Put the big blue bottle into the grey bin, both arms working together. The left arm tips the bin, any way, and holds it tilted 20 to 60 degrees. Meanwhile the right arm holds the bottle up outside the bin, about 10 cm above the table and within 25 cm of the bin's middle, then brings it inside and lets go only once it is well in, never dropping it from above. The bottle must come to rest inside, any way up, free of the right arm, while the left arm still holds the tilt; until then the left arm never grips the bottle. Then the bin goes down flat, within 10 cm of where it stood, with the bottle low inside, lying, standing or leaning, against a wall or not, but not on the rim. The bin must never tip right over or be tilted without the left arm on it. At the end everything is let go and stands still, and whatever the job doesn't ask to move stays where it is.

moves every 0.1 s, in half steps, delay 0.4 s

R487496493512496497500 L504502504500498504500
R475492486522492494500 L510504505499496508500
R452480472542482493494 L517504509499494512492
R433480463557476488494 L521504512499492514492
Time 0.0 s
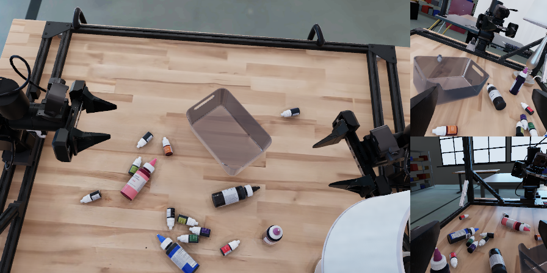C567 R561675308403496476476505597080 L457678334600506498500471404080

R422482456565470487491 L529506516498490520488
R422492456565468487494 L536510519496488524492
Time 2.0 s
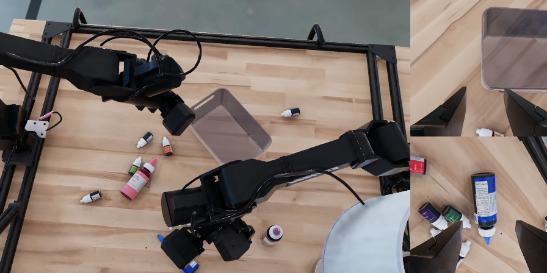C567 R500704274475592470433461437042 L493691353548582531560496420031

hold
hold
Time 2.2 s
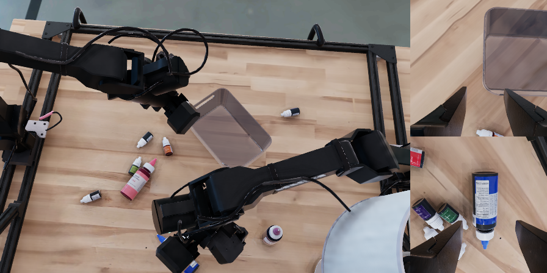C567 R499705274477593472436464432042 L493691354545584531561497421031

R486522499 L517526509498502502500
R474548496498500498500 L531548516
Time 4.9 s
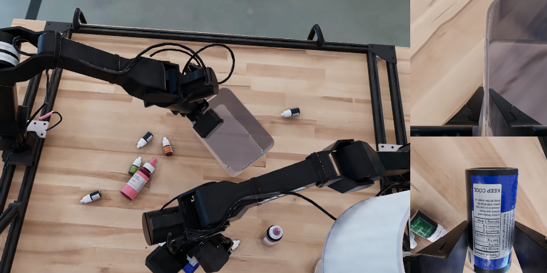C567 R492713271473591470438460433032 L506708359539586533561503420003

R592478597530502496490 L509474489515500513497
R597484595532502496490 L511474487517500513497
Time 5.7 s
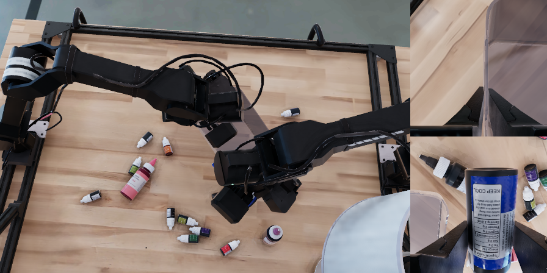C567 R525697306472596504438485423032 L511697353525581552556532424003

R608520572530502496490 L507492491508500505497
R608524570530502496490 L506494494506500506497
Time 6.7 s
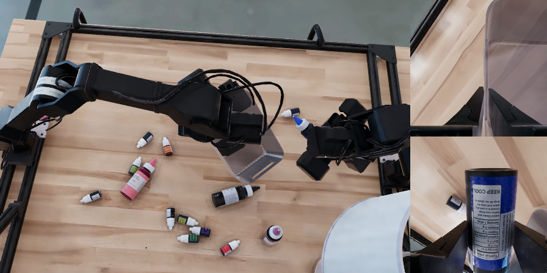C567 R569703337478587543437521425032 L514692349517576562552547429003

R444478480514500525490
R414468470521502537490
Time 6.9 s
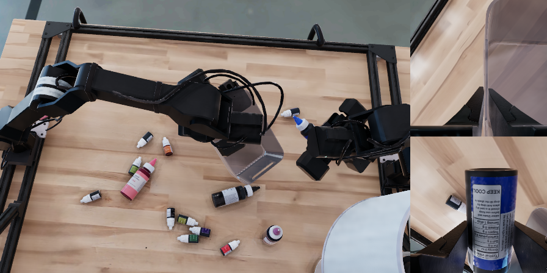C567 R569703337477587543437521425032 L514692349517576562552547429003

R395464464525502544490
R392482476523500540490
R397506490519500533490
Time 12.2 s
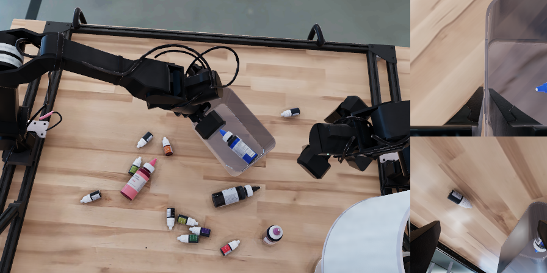C567 R569700337477587543437520425079 L506709359538586534561505421003

hold
hold
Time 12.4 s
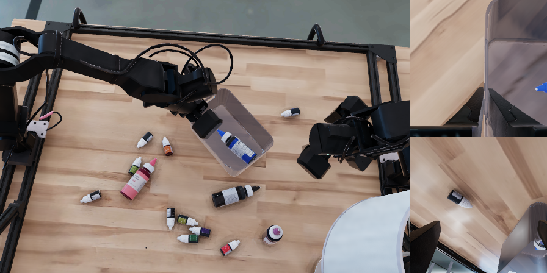C567 R569700337477587543437520425079 L505711359541586531561499421003

L500496502
L500496502500500500521
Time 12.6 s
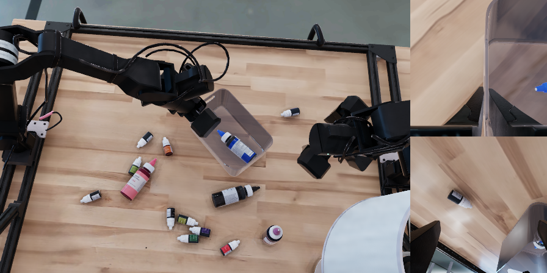C567 R569700337477587543437520425079 L505712360543586529561496420003

L500498500500500500521
L500498500500500500517
hold
L487470493500500498507
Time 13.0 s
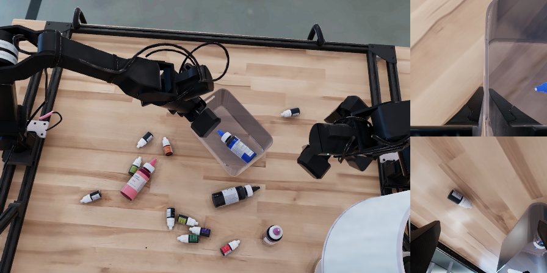C567 R569700337477587543437520425079 L505712360543586529561496421005

L475446484500500500507
L462418475500500500517
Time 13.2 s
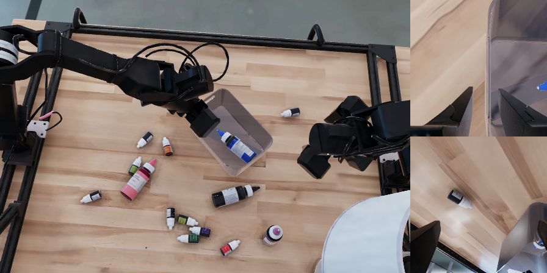C567 R569700337477587543437520425079 L504712360542586529561497421020

L456400471500500500514
L462408477500500500540
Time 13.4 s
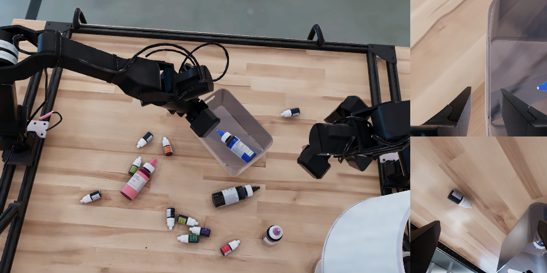C567 R569700337477587543437520425079 L504711360542586529561497421024

L470426480500500500539
L483460491500500500527
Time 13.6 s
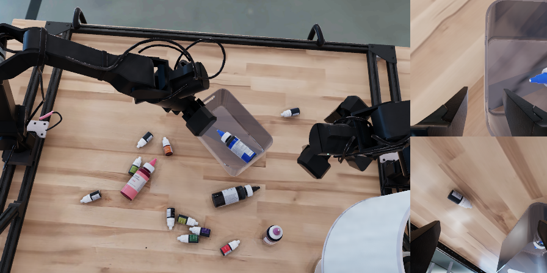C567 R569700337477587543437520425079 L501705358543586529560497420031

L494486496500500500508
hold
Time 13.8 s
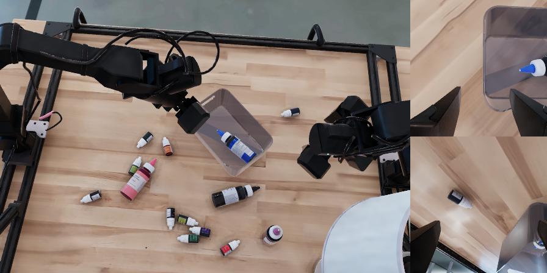C567 R569700337477587543437520425079 L497695355543586529560497420046

hold
hold
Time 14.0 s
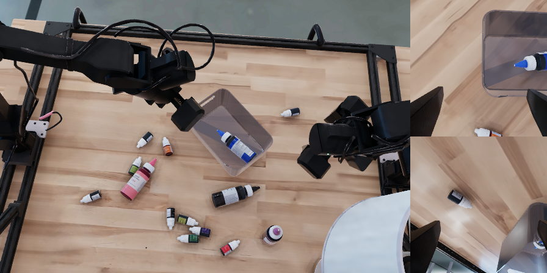C567 R569700337477587543437520425079 L495689354543586529560497420074

hold
hold
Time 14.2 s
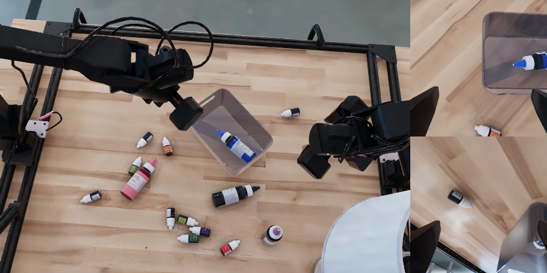C567 R569700337477587543437520425079 L495688354543586529561497420078

hold
hold
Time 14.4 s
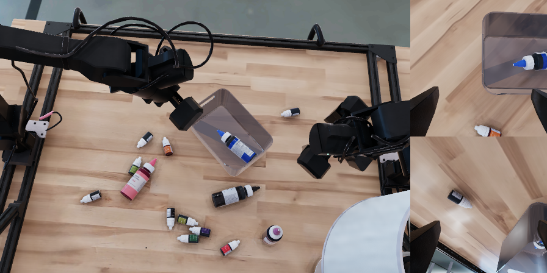C567 R569700337477587543437520425079 L495688354543586529561497420078

hold
hold
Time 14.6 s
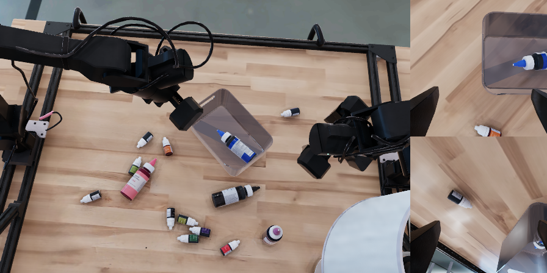C567 R569700337477587543437520425079 L495688354543586529561497420078

hold
hold
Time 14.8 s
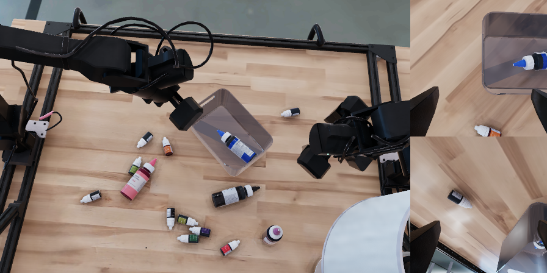C567 R569700337477587543437520425079 L495688353543586529561497420078

hold
hold
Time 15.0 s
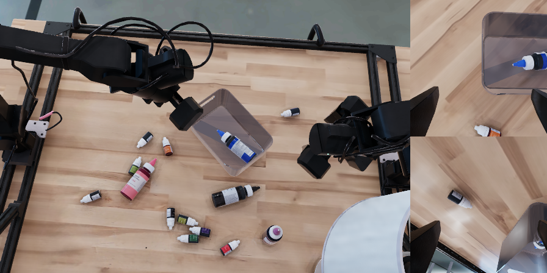C567 R569700337477587543437520425079 L495687353543586529560497420078

done
